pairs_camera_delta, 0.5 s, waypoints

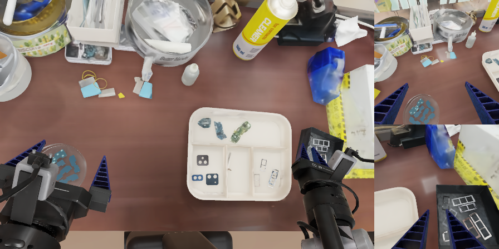R 327 64 749, 13 -69 71, 93 33 15, 31. L -198 49 484, 9 -69 72, 95 28 15, 103. Camera 720, 20 -13 -97

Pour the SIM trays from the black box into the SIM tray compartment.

R: position x=+1 y=-8 z=+11 rotation rx=+0.0 ry=+0.0 rz=+0.1 grip=-1
